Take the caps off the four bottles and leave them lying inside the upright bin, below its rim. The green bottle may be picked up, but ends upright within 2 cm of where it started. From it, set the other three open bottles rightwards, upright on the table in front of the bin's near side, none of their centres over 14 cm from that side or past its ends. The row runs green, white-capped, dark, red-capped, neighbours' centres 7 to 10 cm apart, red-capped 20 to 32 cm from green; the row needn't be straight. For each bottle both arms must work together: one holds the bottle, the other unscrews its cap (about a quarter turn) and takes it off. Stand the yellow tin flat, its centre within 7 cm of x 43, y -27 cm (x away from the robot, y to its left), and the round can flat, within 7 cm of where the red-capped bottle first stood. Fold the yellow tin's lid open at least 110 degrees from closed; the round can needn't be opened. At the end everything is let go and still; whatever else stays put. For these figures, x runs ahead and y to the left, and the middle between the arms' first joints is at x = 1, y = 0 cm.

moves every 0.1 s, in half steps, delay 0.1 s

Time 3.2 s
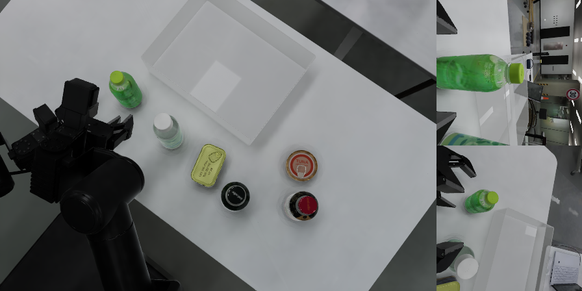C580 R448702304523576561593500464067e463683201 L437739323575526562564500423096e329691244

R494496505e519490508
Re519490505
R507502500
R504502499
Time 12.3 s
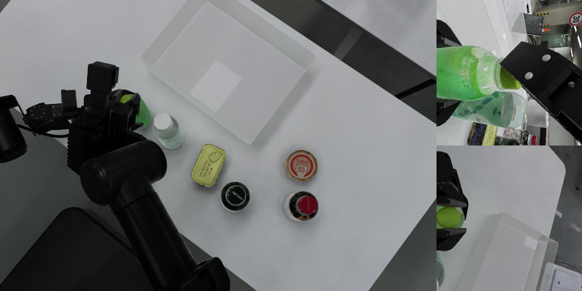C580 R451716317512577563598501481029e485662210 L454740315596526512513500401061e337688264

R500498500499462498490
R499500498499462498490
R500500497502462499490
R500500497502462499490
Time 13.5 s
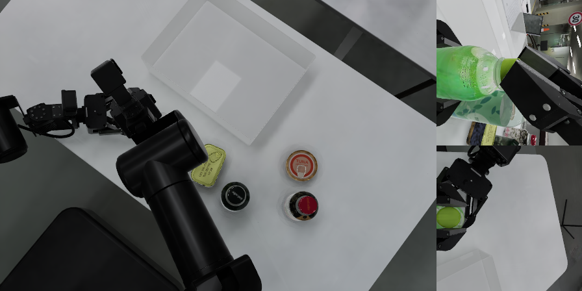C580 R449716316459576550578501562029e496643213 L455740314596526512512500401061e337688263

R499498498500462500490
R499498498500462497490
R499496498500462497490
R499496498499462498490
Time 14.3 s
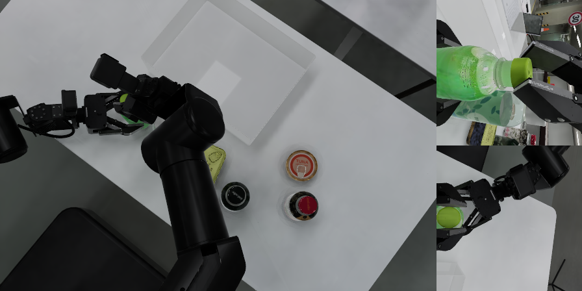C580 R449713315441577524539500592029e490639220 L455740314596526512512500401061e337688264

R499488498
R497484500
R498480501
R498482501
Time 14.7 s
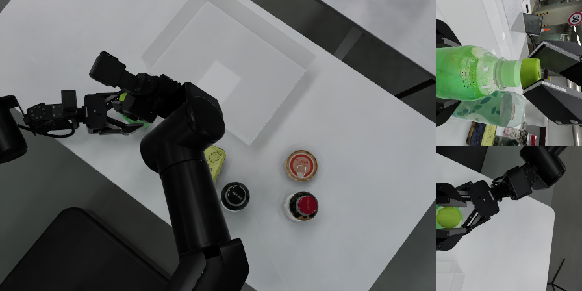C580 R448711315441577524539501592029e491639220 L455740314596526512512500401061e337688264

R500484500
R500490500
R498494501
R497496500
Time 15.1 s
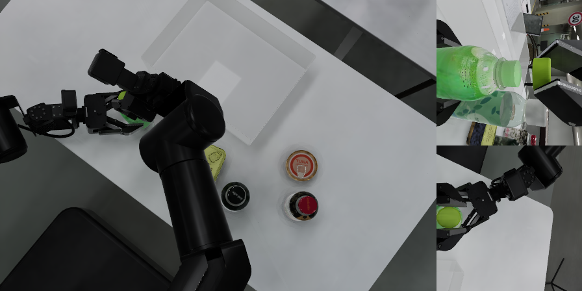C580 R449709315441577525539500592029e491638220 L455740314596526512512500401061e337688264

R497496500
R497496500
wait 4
R518498501501514502490
R537494502503528500490
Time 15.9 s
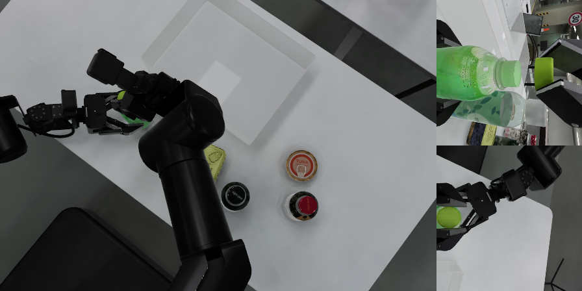C580 R449709315441577526541500591029e492637219 L455740314596526512512500401061e337688263

R553494497503534500490 L496492511500490500490
R555494496504536502490 L492484519500480500490
R556494498504538502490 L487486523499474498490
R555496496501538502490 L487494525499470498490
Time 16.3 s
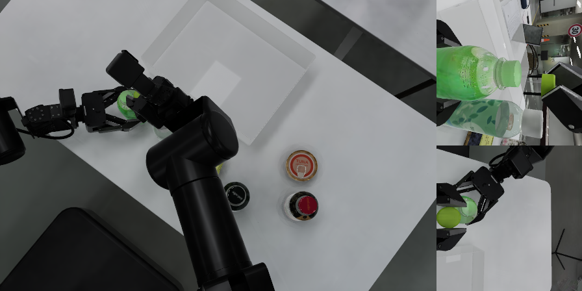C580 R459707316450575542563498578029e499637212 L453738318594526522523501403061e335689262

R555494496501538502490 L487500525499468498490
R553494497504538502490 L488498524499468498490
R553498497504538502490e515526463 L487500525500468500490
R554502494501538502490 L488498527500468500490
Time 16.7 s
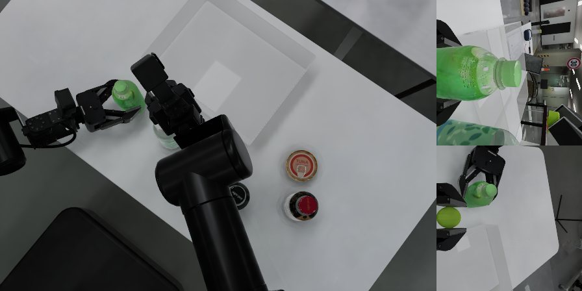C580 R471705316464574557582496557029e503639205 L450738325586526544546500411061e335690256

R551506494502538503490 L487498525499468498490
R550508497504538502490 L489498526499468498490
R552516496502538503490 L494518515500480500490
R551520494502538503490 L499532506500492500490
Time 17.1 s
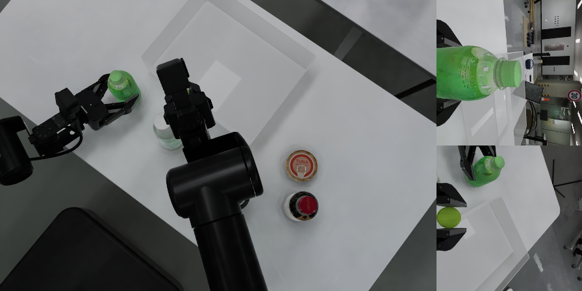C580 R482705316481572567595496531029e504644199 L447739331573526563565500424061e338692252

R551526494501538502490 L500524503
R551532494501538502490 L503502500
R552536496502538503490
R550540497502538503490 Le495496516
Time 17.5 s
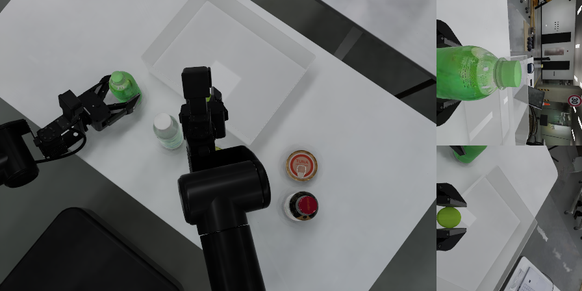C580 R494708316501570571600496502029e503649196 L447742332572526565567500426061e341693251

R548542496502538503490 Le493494518
R546542498502538503490 L503502498
R548542496502538503490e471544502
R546540495502538503490e468544504
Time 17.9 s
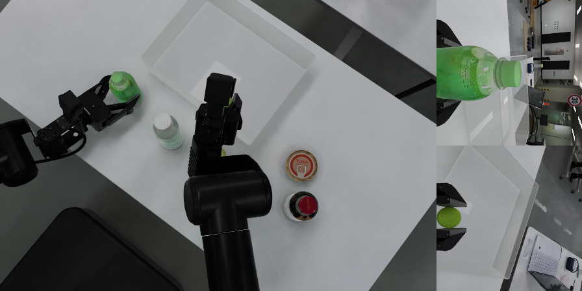C580 R506715316521568570596497474029e500656196 L447742332572526565567500426061e340693253

R544548499502538503490
R547556502502536503490
R524538502501522504490
R512544509500510503490 Le495496514
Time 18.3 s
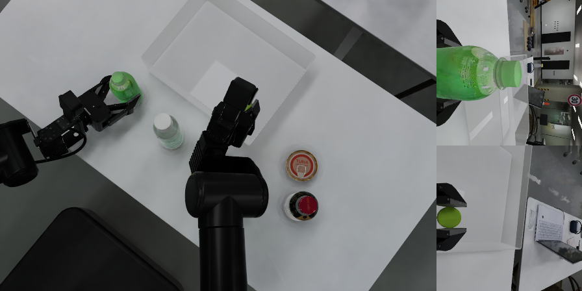C580 R516723316538567564587499450029e494663199 L447742331572526564567500426061e340692253

R517556519500506500490 Le495496514
R517564519498506501490
R509544518
R505534516
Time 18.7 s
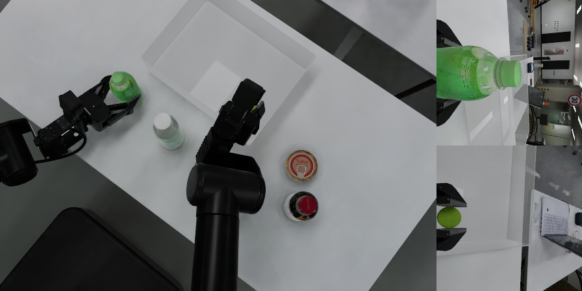C580 R520733319540567563584501446029e488664205 L447742332572526564567500426061e340692254

R505532514
R504530512
R503524510
R502518509
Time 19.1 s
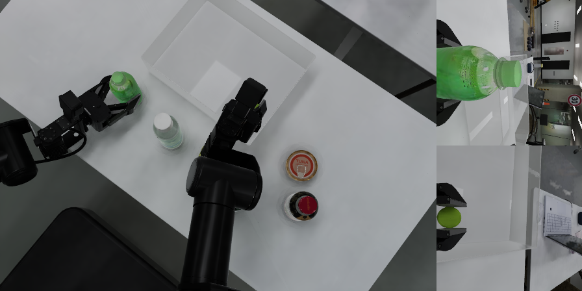C580 R522739321540567562584501445029e483663211 L447742331572526565567500426061e340692255

R500514507
R500514507
R500514507
R500512507
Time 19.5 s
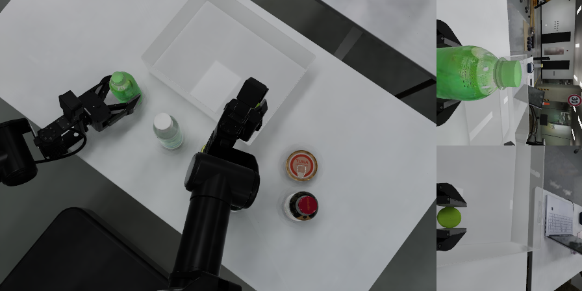C580 R523742322540567562584501445029e479662216 L447742331572526565567500426061e339692255

R500510507 Le497496510
R498504504 Le497496510
R495500504
hold
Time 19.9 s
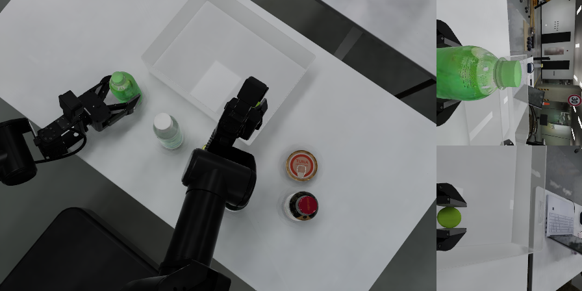C580 R523744323540567562584501445029e475661220 L447742332572526565567500426061e339692256

hold
hold
hold
hold
R500500500499502498518 L500500500500500500536
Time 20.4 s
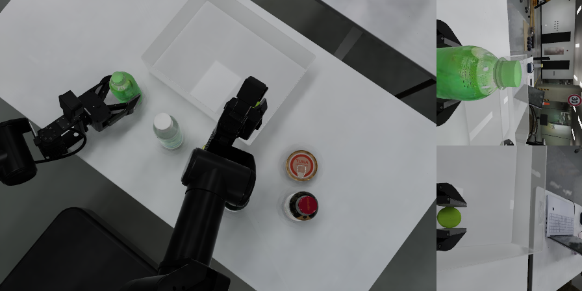C580 R523744323540567562584501445029e474661220 L447742332572526565567500426061e339692256

R500500500500502500518 L500500500500500500536
R498500501500500500515 L500498500500500500530
L500498500502500499512
hold
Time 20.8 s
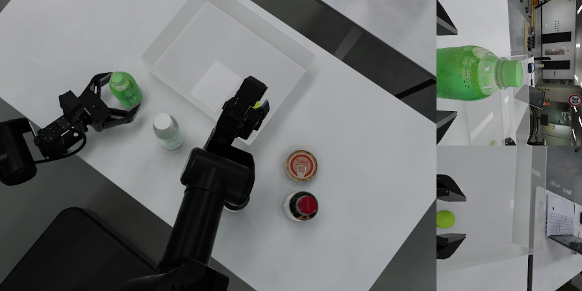C580 R523744324541567562584500445045e474660221 L447743332572526565567500426095e339691256

hold
L503498500
L503498500
R493474488 L481490482
R486446478 L461484462
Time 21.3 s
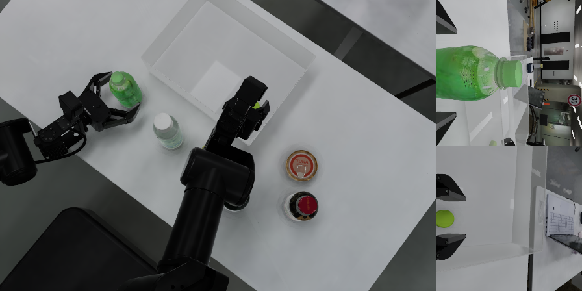C580 R522743324541567562583500445046e475661219 L447742331572525565567500426096e338691255

R493444468e576520415 L452492461
R493450465 L456492458498502501500
R481446469 L456486453498504501500
R478440471 L456488448498506501500
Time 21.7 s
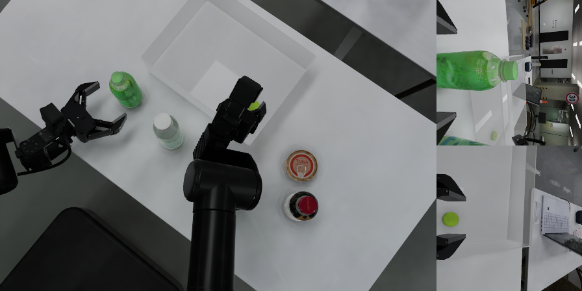C580 R519731319541567561583500445046e488664205 L439738323573525564566500425096e328689252

R487460480 L469494466
R478466481 L491498474498512501500
R460460478497500502500 L511494474500520500500
R453450478 L514494472500522500500
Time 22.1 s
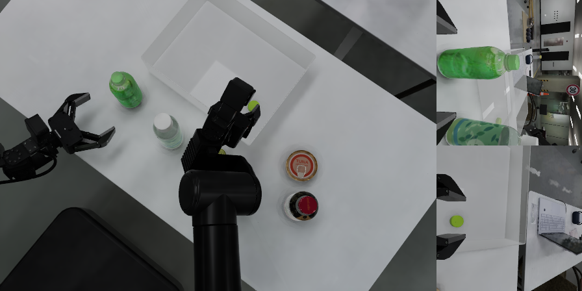C580 R514722314541568561583499444046e493664198 L435736315578526558560500420096e320686251

R472466486 L511494482500514500500
R466472485498498501500 L515494486500514500500
R454466480495500504500 L521496479500522500500
R444454482 L524494479500522500500
